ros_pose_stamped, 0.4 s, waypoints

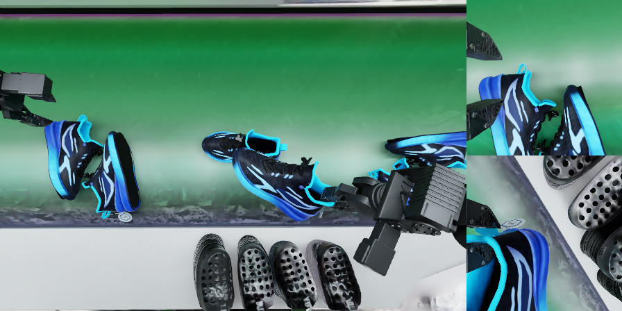R 282 -232 236, -5 25 -97, 52 83 19, 18. L 512 479 193, 0 0 -100, -100 5 0, 53. Camera 306 -7 850, 13 0 -99, 0 -100 0
right_pose: {position: {x: 0.2816, y: -0.2318, z: 0.2363}, orientation: {x: -0.268, y: -0.955, z: -0.113, w: 0.056}}
right_gripper: {position: 0.0181}
left_pose: {position: {x: 0.5116, y: 0.4787, z: 0.1935}, orientation: {x: 0.689, y: -0.725, z: -0.001, w: 0.002}}
left_gripper: {position: 0.0530}

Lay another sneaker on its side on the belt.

right_pose: {position: {x: 0.2712, y: -0.2726, z: 0.2387}, orientation: {x: -0.357, y: -0.899, z: -0.201, w: 0.154}}
right_gripper: {position: 0.0000}
left_pose: {position: {x: 0.5115, y: 0.4787, z: 0.1934}, orientation: {x: 0.689, y: -0.725, z: -0.001, w: 0.001}}
left_gripper: {position: 0.0540}
